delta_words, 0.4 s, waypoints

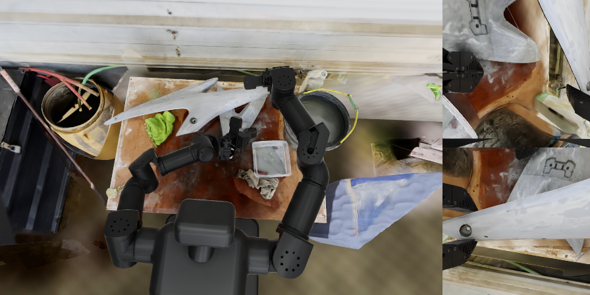R 238 1103 616, 12 96 24, -8 -24 97, 46. L 166 1224 459, 54 66 52, 83 -31 -46, 0. Camera 1273, 1 96 29, 100 -1 0

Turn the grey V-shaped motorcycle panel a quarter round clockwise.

R up 3 away 1 tipaway 0 close 36 L left 23 up 17 near 6 tipnear 1 tipleft 1 open 25
